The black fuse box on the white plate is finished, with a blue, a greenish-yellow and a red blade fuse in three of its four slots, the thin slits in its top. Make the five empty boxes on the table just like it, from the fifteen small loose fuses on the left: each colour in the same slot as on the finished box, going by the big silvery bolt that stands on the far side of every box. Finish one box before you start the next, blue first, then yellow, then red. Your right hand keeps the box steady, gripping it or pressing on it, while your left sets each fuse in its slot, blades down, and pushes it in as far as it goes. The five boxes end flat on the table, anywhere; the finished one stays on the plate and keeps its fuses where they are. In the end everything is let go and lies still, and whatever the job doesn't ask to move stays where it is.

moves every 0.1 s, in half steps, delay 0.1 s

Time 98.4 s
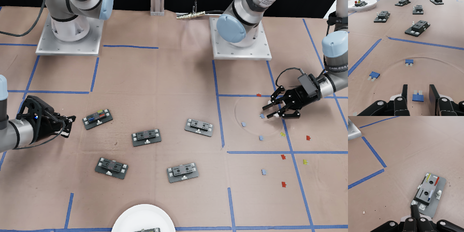C559 R428687353540568561584500445000 L596693369417550475471500596032

R500472496488500508500
R500474494476500516500
R502476492464500522500
R504476490458500528500
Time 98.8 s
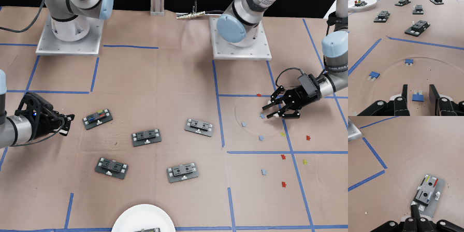C559 R428684352538573557583500445000 L596694370417550475471500596032

R506476486454500530500
R508476484452500532500
R506482486464500524500
R504486490474500516500
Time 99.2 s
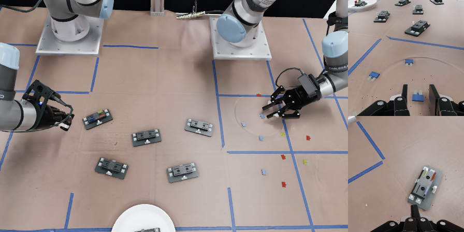C559 R429681351528586542583500445000 L596694370417550475471500596032

R502492494486500510500
R502494498492500504500
hold
hold
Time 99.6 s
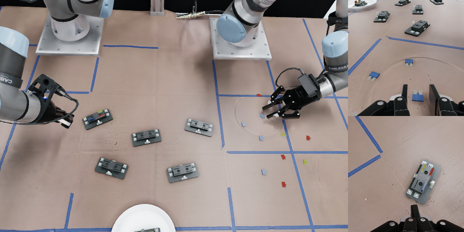C559 R429680350525590537583500445000 L596694370417550475471500596032

hold
R508502492500504498500
R524512470502518494500
R549524438504538486500
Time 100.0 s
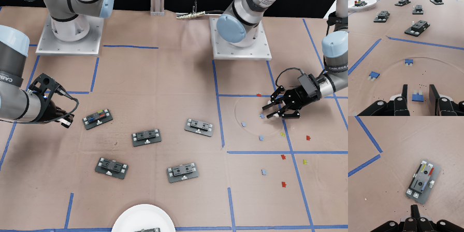C559 R430680350525590536583500444000 L596694370417550475471500596032

R573536403510560478500
R591546369514580470500
R601550345522592464500
R602548335526596458500
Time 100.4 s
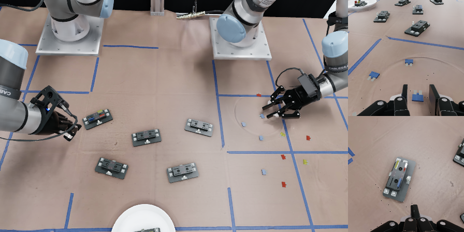C559 R439685338542585531565495425000 L596694370417550475471500596032

R594544337530592458500
R579536355530580460500
R557526387526562468500
R537518424518540478500
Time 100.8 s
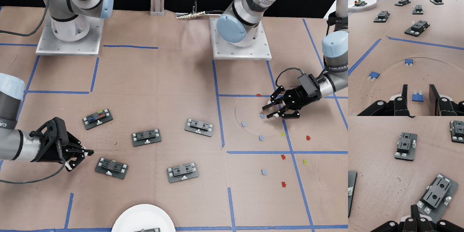C559 R450689319565573520533497406000 L596693370417550475471500596032

R518512454512524486500
R508508476506512494500
R502504488504506496500
R500504492
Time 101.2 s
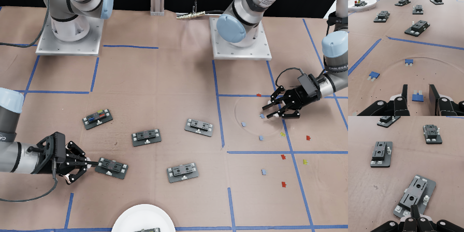C559 R453690314571568517524500403000 L596693370417550475471500596032

R498502496
R498502498
hold
hold
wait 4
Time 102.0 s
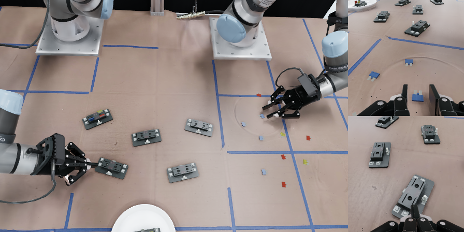C559 R452691314571568517523500403000 L596693370417550475471500596032

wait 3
R500506500 L500506500500504500494
R500510500 L500510500500508500494
R500514500 L498514500500512500494
R500514500 L498514500500512500490
R500514500 L498512500500510500500
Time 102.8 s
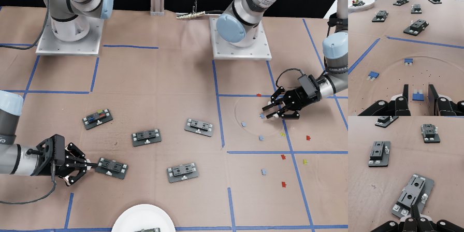C559 R452692314571568517523500403000 L596694369416550477474500597026

R500514502 L498510500500506500500
R500514502 L500508500
R500514502 L500508500
R500514502 L500506500
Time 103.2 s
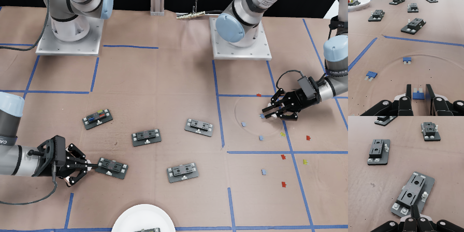C559 R452693314571568517523500403000 L595695369416550479476500597022

R500512502 L500506500
R500512502 L500506500
R500510500 L500506500
R500510500 L500506502
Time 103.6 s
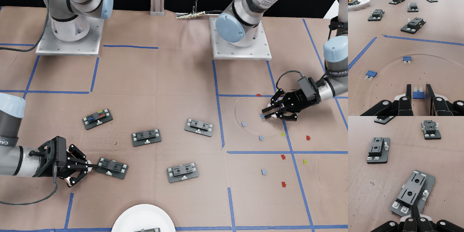C559 R452695314571568517523500403000 L595696369416550479476500597022

R500510500 L500506502
R500508500 L500504502
R500508500 L500504502
R500508502 L498506502
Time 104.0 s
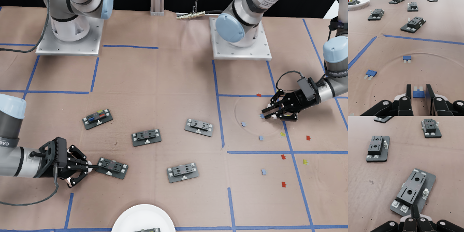C559 R452696314571568517523500403000 L596696369416550480477500597022

R500508502 L498506500
R500508502 L498506500
R500508502 L498504502
R500506502 L498504502
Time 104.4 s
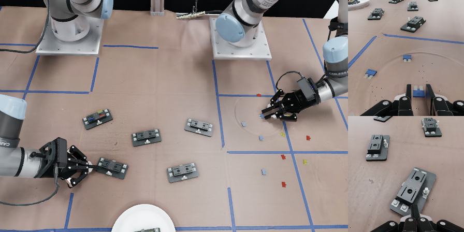C559 R452696314571568517523500403000 L596697369416550479477500597022

R500506500
R500504500
hold
hold
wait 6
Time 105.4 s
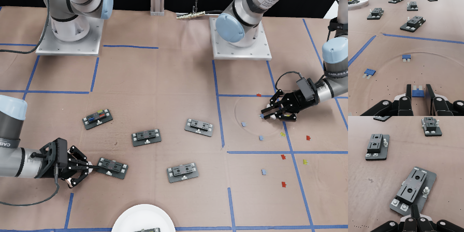C559 R452697314572568517523500403000 L595697370416550480477500597022

L502500498500500500478
L502500498500500500478
L502500498500500500478
hold
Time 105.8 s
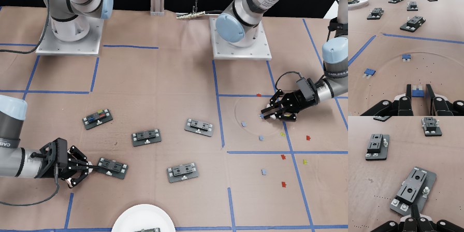C559 R452697314572568517523500403000 L595697370416550480477500597016

L502500498500500500484
L500500500500500500484
L500500500500500500484
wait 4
L500488500
L500476500
L500476500
L500472500500502496490
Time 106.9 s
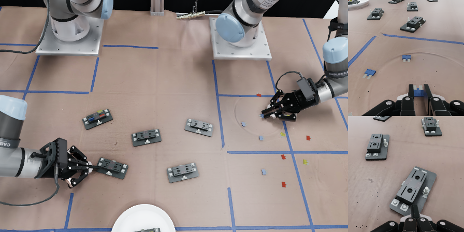C559 R452697314572568517523500403000 L595696370416550480477500597016

L500472498502502492490
L498472498502504488490
L496470498502504484490
L494470498502506482490
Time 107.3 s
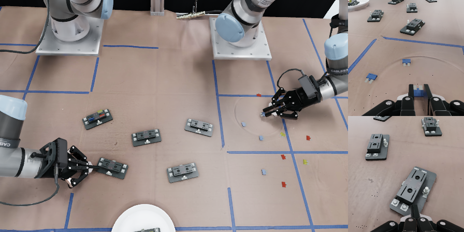C559 R452697314572568517523500403000 L595693369417553481478500597016

L492472498500508480490
L490472498500512480490
L490472498500514478490
L488472496500516476490
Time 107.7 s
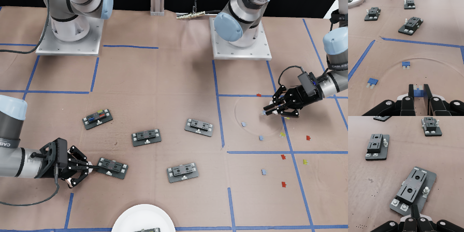C559 R452697314572568517523500403000 L594690369421559484481501598016

L490470496498518476490
L490470494498520474490
L490470494496522474490
L488470494496524472490
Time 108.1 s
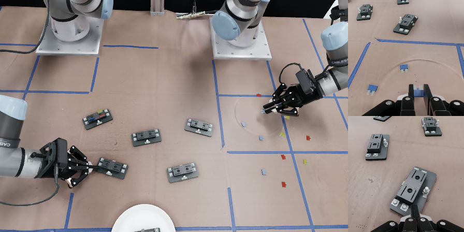C559 R452697314572568517523500403000 L593686369426567490489503599016

L488470494494528470490
L488470494494530470490
L488470494492532470490
L486470494492534470490
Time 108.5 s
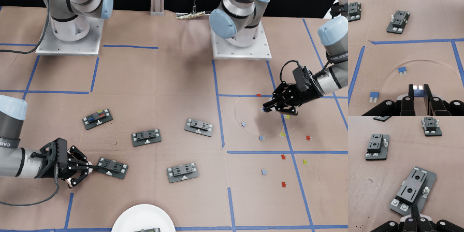C559 R452697314572568517523500403000 L591683368434575497501505600016

L486470494490536468490
L486470494490538468490
L486470494488540468490
L488476494490532476490
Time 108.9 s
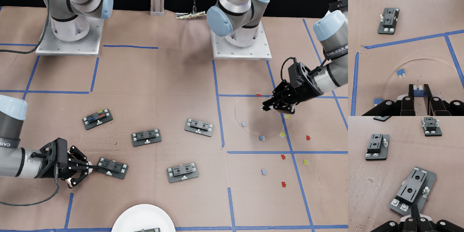C559 R452697314572568517523500403000 L590680368444583503517508598016

L490478494490532476490
L490478494490530478490
L490480494490528480490
L490480494490530480490
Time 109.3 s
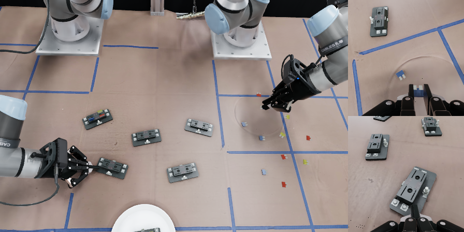C559 R452697314572568517523500403000 L588677368453588507531509595016

L490480494490528482490
L490482494492528482490
L492484494492526484490
L492484494492524486490
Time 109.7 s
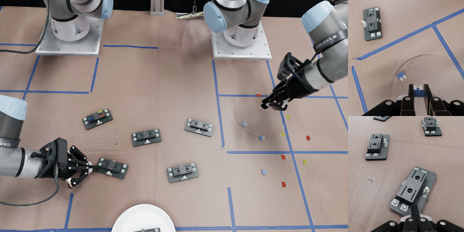C559 R452697314572568517523500403000 L587676367461591509542510590016

L494486494492522486490
L494486494492520488490
L494486496492520490490
L494488496494518490490
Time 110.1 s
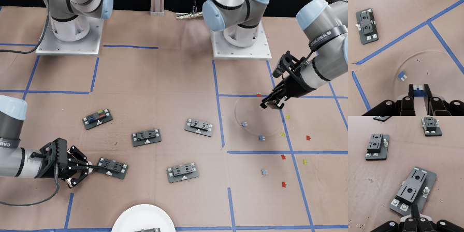C559 R452697314572568517523500403000 L586674367466594509551510586016

L494488496494516492490
L496490496496514492490
L496490496496512494490
L496492496496512494490
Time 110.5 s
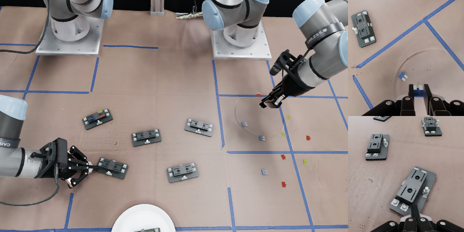C559 R452697314572568517523500403000 L586673366470595510556510582016

L496492496494512494490
L496492496494512494490
L496490496494512494490
L496492498496512494490
